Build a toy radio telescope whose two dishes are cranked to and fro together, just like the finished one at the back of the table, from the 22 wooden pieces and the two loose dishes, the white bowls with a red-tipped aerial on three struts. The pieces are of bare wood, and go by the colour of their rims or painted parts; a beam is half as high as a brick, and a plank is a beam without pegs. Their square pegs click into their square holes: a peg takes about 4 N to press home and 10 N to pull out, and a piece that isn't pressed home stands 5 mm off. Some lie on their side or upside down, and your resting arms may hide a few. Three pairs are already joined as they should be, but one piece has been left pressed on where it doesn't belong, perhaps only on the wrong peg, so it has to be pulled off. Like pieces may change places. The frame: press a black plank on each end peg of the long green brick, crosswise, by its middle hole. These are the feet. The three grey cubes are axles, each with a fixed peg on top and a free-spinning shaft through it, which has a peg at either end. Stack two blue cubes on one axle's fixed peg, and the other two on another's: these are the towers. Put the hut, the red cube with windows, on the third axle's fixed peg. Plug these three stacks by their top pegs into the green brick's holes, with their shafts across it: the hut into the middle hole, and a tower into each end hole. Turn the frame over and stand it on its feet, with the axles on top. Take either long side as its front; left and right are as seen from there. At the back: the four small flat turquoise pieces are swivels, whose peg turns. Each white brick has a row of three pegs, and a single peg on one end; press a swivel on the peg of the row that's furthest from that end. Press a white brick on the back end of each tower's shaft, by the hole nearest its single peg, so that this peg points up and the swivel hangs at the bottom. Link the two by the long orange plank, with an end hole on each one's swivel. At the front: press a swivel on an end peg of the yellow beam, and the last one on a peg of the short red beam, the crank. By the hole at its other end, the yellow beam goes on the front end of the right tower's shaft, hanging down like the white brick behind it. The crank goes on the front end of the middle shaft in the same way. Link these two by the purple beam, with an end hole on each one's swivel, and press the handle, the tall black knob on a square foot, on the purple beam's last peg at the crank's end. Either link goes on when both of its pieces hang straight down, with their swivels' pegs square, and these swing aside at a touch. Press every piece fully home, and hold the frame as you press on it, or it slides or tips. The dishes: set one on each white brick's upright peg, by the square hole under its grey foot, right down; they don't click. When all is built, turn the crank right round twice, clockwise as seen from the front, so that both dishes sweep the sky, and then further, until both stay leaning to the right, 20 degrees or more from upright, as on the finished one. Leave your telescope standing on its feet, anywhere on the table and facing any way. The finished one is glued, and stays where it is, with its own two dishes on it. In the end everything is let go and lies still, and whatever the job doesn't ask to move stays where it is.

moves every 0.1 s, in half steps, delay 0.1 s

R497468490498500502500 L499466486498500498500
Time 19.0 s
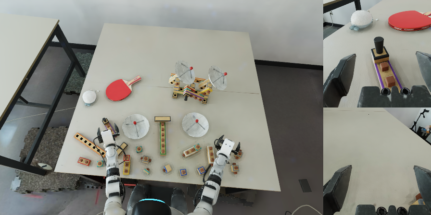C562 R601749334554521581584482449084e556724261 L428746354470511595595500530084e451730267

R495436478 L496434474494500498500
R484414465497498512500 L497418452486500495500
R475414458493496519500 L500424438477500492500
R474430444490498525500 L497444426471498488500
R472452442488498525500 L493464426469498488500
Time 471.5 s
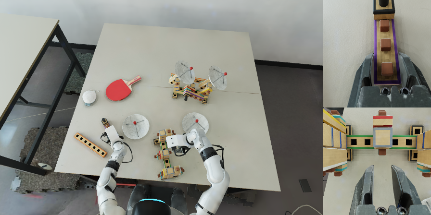C562 R522728313453587489481503598023e554678276 L431760348453551572584501554031e443719273

L533420448506536494490
L538432435506544494490
L540438439510546493490
L548452445509548491490
L543454447509546491490
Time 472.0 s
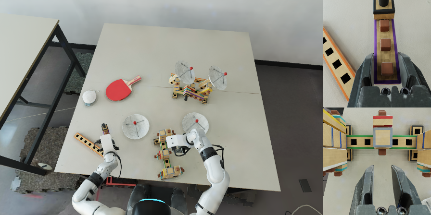C562 R522728313453587489481503598023e554678276 L432751333472554579595503531031e424710259

L541454453509546491490
L541456455509546491490
L543460459511546491490
L541462461512546493490
L544466467512546495490
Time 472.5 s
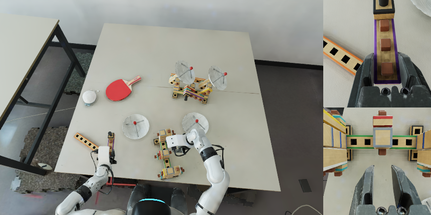C562 R522728313453587489481503598023e554678276 L438747319502555583600499498031e417698248

L542468471512546497490
L544478473510546497490
L542486471508546497490
L544492475508548497490
L543498477506546500490
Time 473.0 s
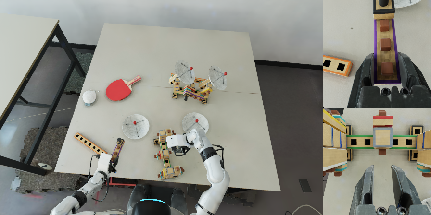C562 R522728313453587489481503598023e554678276 L446745311531553579594497466031e417691245

L543504481506546500490
L545508483504546500490
L545512487504546500490
L547516489504546502490
L546522493504544502490
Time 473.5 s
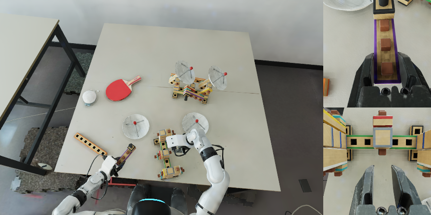C562 R522728313453587489481503598023e554678276 L456748307557550565577496436031e417695246

L540522497504540502490
L528518498502530502490
L516518501502518504490
L508518503502512502490
L506516506502508500490e506528500
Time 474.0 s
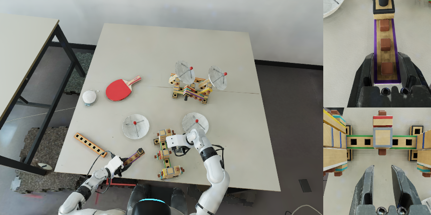C562 R522728313453587489481503598023e554678276 L464753306570551550560497420031e418704249

L504510506504506500490
L503504508506504500490
L503500512508504501490
L505502510506504500490
L505500510506504500490
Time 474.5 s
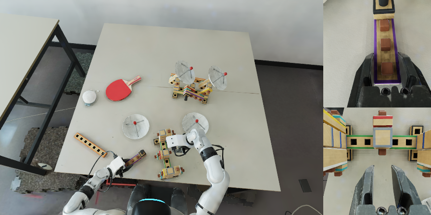C562 R522728313453587489481503598023e554678276 L465758306572552547557496418032e420709249

L502498506
L502492506
L502488506506502498490
L504488506506502498490
L502488506506502498490
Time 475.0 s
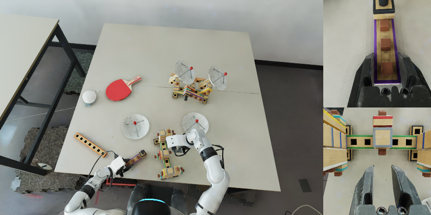C562 R522728313453587489481503598023e554678276 L465760306572552546556497417032e420710250

L502486506
L502488506
L500490506
L500494504
hold
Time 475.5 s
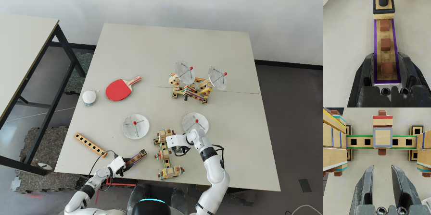C562 R522728313453587489481503598023e554678276 L466759307573550547555498417032e420710250

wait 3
L498506500
L498512498
L496516500498500500490
L498520498
L500516496
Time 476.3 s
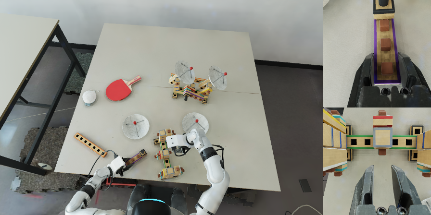C562 R522728313453587489481503598023e554678276 L465759308573550547555498416032e421711250

L500512496
L502506496
L502506496
L502506496
L502506496
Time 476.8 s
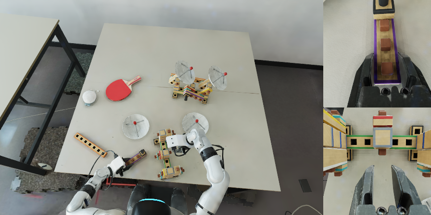C562 R522728313453587489481503598023e554678276 L465761308573550547555498416032e421712250

L502504496
hold
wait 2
L500500500500500498520
L500500500500500500520
L500502500500500500518
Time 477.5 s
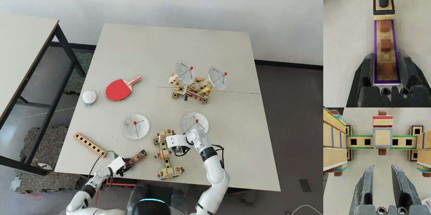C562 R522728313453587489481503598023e554678276 L465761307573550546555498416040e421712250

hold
hold
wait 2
L485484491
L473464482
L477440486494498506500
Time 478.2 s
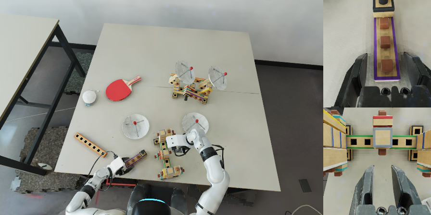C562 R522728313453587489481503598023e554678276 L463761306572552546555498416051e421710250

L488424495493498511500
L510436505483496521506
L527450514480496525506
L527480514483496519500
L514506503487496513500
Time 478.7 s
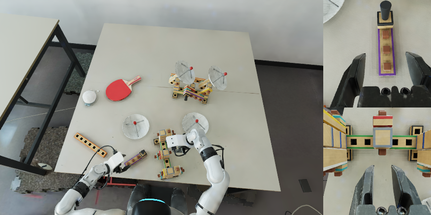C562 R522728313453587489481503598023e554678276 L463748307564565542555499417056e418697250

L504516504492496507500
L507510508496498504500
L509512507496500504500
L507512510498498506500
L503508508
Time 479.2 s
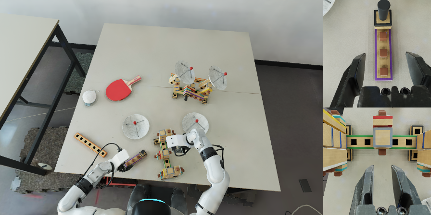C562 R522728313453587489481503598023e554678276 L466750307560570538557496418057e419699253

L498504506
L498500504
L500498506
L500496506
L500496504
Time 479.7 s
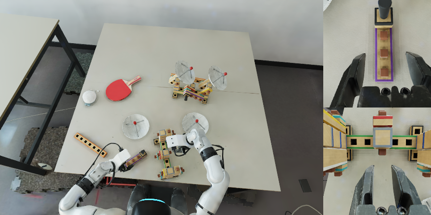C562 R522728313453587489481503598023e554678276 L466751307559571538557497418057e419700254

L498498504
L500498502
hold
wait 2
L511514507
L517526511500504500500
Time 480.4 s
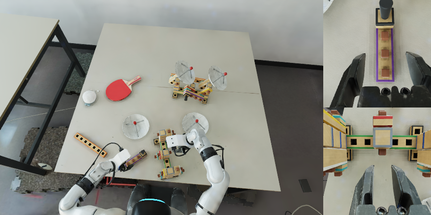C562 R522728313453587489481503598023e554678276 L466751308559571539557497418057e419700254

L511532511
L504532506
L508528503
L508524505
L506522504500502502500
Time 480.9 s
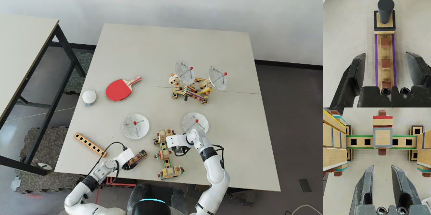C562 R522728313453587489481503598023e554678276 L470756310560570538556497417057e421706257

L502516502
L504514502
L506514504
L508516503
L506514504
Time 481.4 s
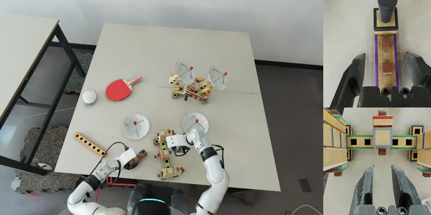C562 R522728313453587489481503598023e554678276 L471760311560571538555498417057e423708258

L504508500500502502460
L502504500500502502460
L502502498500502502460
L500502498500502500469
L500502498498500500469
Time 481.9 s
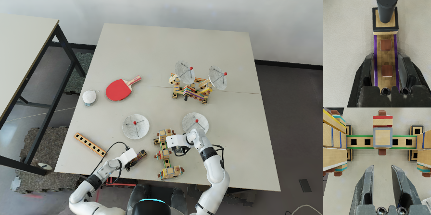C562 R522728313453587489481503598023e554678276 L472761312559571538555498416031e423709259

L502502498498500500469
hold
hold
hold
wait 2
R484512497500498502534 L502476496498498496490
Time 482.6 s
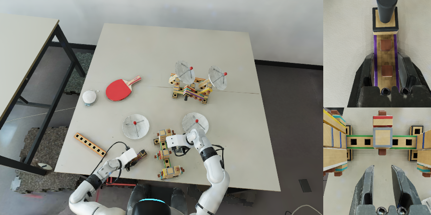C562 R522728313453587489481503598023e554678276 L472761312559571538555499416031e423709259

R468524494498498504534 L504450496498496494490
R461534493496498504521 L510440495493490480490
R463536492 L516442499492484468490
R476532496 L518462499489478463490
R486530495 L516474499489476463490
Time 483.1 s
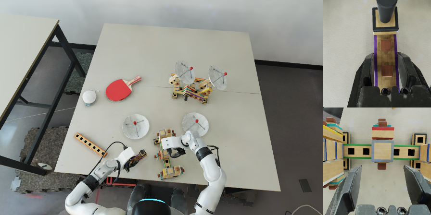C562 R516734313452587487479503598057e552681278 L473754309564568536559486421031e421706257

R492522497 L516478501491476460490
R494518496 L516478503491478460490
R498512496 L516480503491476460490
R500508498 L514480503491476462490
R500504498 L512482503491474462490
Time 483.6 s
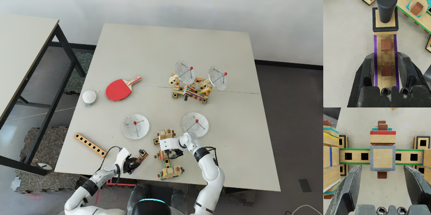C562 R514737312451586488480503598057e551683279 L476753306574554541565461434031e421709253

R502504498 L514480503491476462490
R502504498 L512482501489476463490
R502504498 L512480501489476463490
L512482501489476463490
L512482501491476462490
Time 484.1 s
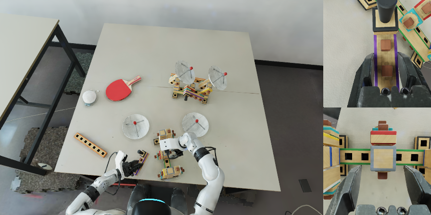C562 R514738312451586487480503598057e551683279 L479752304578538549561438451031e421713248

L510484499491474462490
L510484499489474463490
L510484499489476463490
L510484499489476463490e520534465
L510486495487476463490e523538458
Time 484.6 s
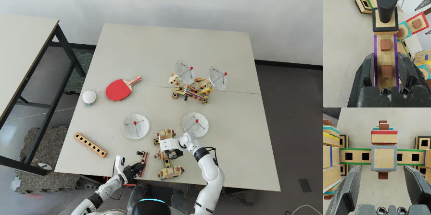C562 R514738312451586487480503598057e551683279 L482751303577523560548418469031e424719242

L508484495490476465490
L508488495490478467490
L508490495490478467490
L508490493488478465490
L509490491487478463490e537528457
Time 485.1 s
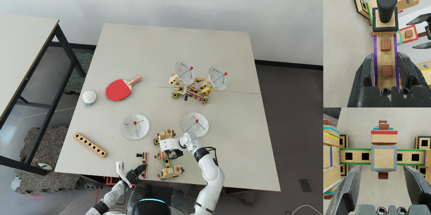C562 R514738312451586487480503598057e551683279 L485750301570510571529406485031e429726234

L511490489485478463490e543530453
L511490489488478465490
L513492491490482473490
L516494493490486477490
L518496493493488478490
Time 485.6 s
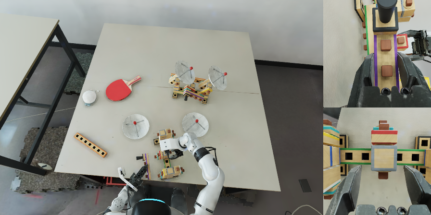C562 R514738312451586487480503598057e551683279 L487748300559501581505400497031e438732227

L515498491493492484490e534512474
L511500491495496492490e530508476
L508500493
L510500495
L512500495
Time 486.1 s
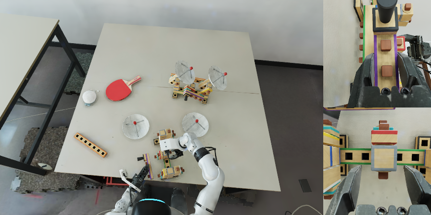C562 R514738312451586487480503598057e551683279 L489748300554499584497400500031e443734223

L514500495
L514500495e521506491
L514500493e519504489
L508500493
L504502494
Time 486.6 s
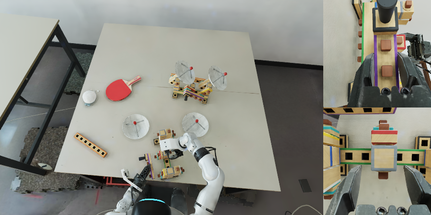C562 R514738312451586487480503598057e552683279 L491748300555499584497400500031e446735223

L506500494
L506500494
L506498494
L506498496
L504498498
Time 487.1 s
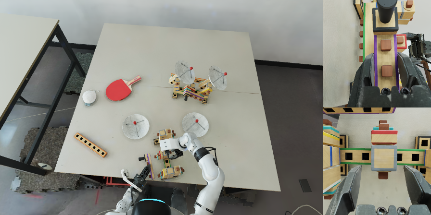C562 R514738312451586487480503598057e551683279 L491748299555499584498400501031e446735222

hold
hold
hold
R494518498
R488532499
R488532499
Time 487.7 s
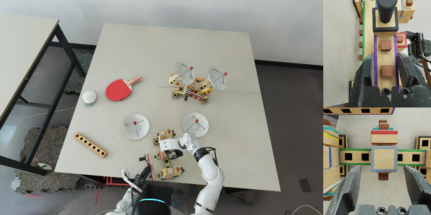C562 R514739312451586487480504598057e551684279 L491748299555499583498400501031e446735222

R490526503
R492522503504502498500
R492520501
R494518498
R496514498
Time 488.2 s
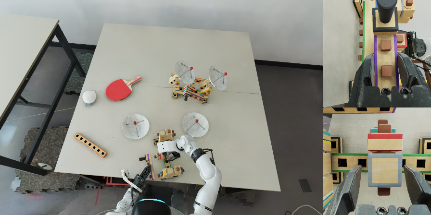C562 R512745312451587488481502598057e550687280 L491748299555499583498400501031e446735222

R496512500
R496514502
R494516500
R494512500
R496506500500500500460
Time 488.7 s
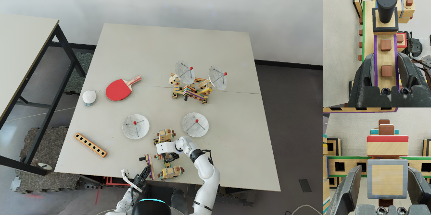C562 R510748311451587488481503598057e549689280 L491748299555499583497400501031e446735222

R498502500500500500460
R500502500500500500460
R500502500500500498469
R500502500500500498469
R500502500500500498469
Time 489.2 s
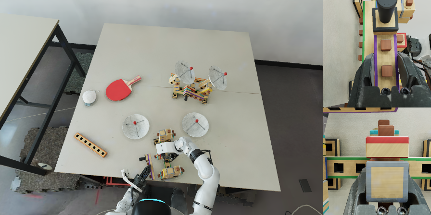C562 R510749311452587488481502598031e549689280 L491748299555499583497400501031e446735222

hold
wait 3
L498502500502506502490
L498502498504510502490
L496504498506512504490
L492506501506512502490
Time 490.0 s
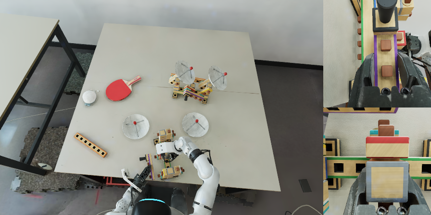C562 R510748311452587488481503598031e549689280 L492748299558498581498400498031e445735223

L498504502504508502490
L502504502e514506497
L504502504e522508493
L504504504
L504508504
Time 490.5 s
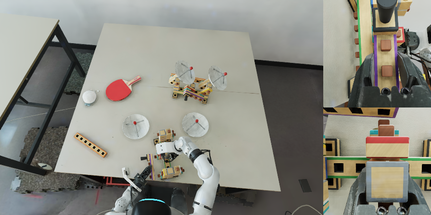C562 R510748311452587488481503598031e549689280 L493747299562495578497400496031e446735224

L506506504
L504506502
L502506500
L500506500
L500504502
